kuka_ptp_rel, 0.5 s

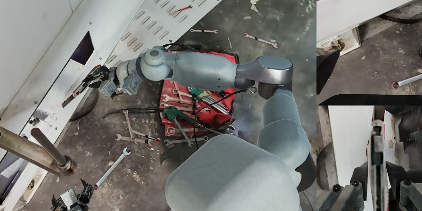R joints -19 49 -30 84 -18 1 -28, 638 -61 337, 59 58 -56, 60 16 79, 26. L joints 92 -75 -28 -116 -11 31 0, 419 210 242, 80 -12 -59, -15 -99 -1, 101. Camera 28 140 1587, 28 -25 -93, -66 -75 0

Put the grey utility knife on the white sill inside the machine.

R: PTP_REL {A1 4.16, A2 8.34, A3 -0.86, A4 -11.69, A5 -1.56, A6 3.14, A7 -0.35}
R: GRIP(0.0)
